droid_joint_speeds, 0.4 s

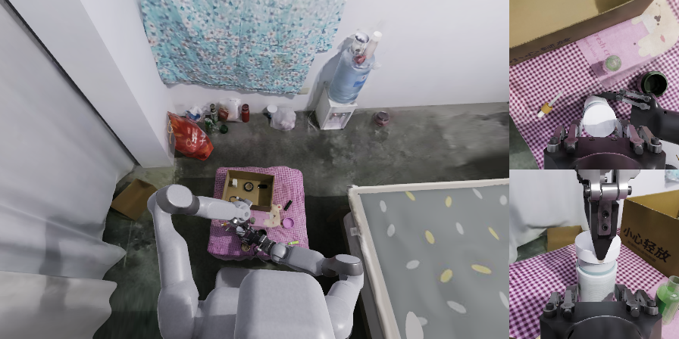R joints -26 60 -68 77 45 9 8, 400 102 32, 44 75 -49, 86 -50 0, 50. L joints -36 -71 110 -96 -148 25 -33, 396 94 117, 0 -1 -100, -42 -91 0, 48. Camera 78 26 1446, 46 1 -89, 7 -100 2

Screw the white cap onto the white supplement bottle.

[0.00, 0.00, 0.00, 0.00, 0.00, 0.00, 0.00, 0.48, 0.07, -0.03, 0.01, 0.08, 0.03, 0.01, 0.04, 0.95]
